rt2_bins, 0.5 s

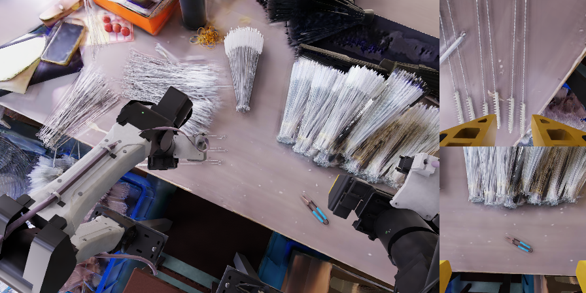R 276 -226 329, 52 2 -86, 4 -100 0, 94. L 228 168 77, -1 0 -100, -90 -44 1, 25. Camera 150 -2 784, 21 8 -97, 42 -91 1

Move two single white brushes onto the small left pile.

0 128 128 128 128 128 128 0 127 128 115 128 128 128 186
